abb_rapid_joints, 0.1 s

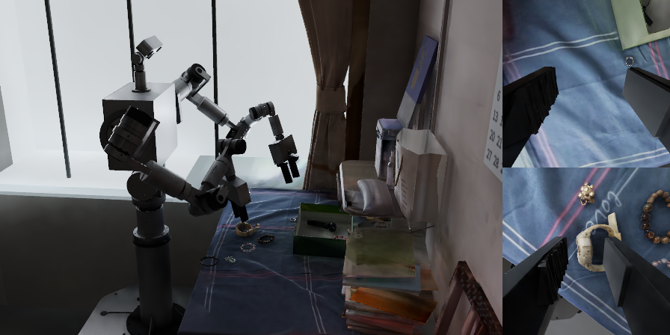R joints 151 -106 -121 -76 25 105 30, 284 21 69, 20 15 -97, 62 -78 0, 35. L joints 43 76 -58 -101 -36 100 -44, 465 250 143, 32 -13 -94, -35 -94 1, 64. Camera 512 -1773 921, -10 93 -34, 99 11 0
T_ROB_R: MoveAbsJ [151.1,-106.1,-120.5,-75.6,25.5,105.1,30.1], vmax, fine, tool0;
T_ROB_R: g_MoveTo 34.9;
T_ROB_L: MoveAbsJ [43.1,76.2,-58.2,-100.6,-35.8,100.3,-44.5], vmax, fine, tool0;
T_ROB_L: g_MoveTo 63.7;

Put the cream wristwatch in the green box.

T_ROB_R: MoveAbsJ [150.4,-105.3,-121.1,-75.7,27.3,103.8,26.6], vmax, fine, tool0;
T_ROB_R: g_MoveTo 34.6;
